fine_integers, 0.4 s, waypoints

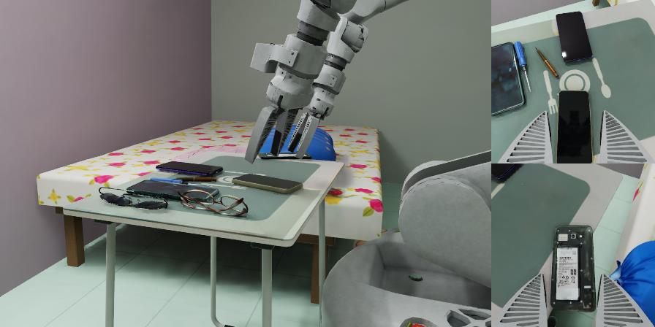R 478 -221 20, 34 18 -92, 47 -88 0, 85. L 466 96 70, 38 -11 -92, -26 -97 1, 81. Camera 187 941 235, 35 -92 -21, -93 -36 1
47825,-22123,2034,-29026,-7214,-5767,8497,46563,9568,6971,29972,-3953,6080,8134

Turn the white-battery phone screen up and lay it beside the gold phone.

47770,-22076,1882,-29017,-7191,-5735,8570,46352,9754,6759,29998,-3956,6025,8172
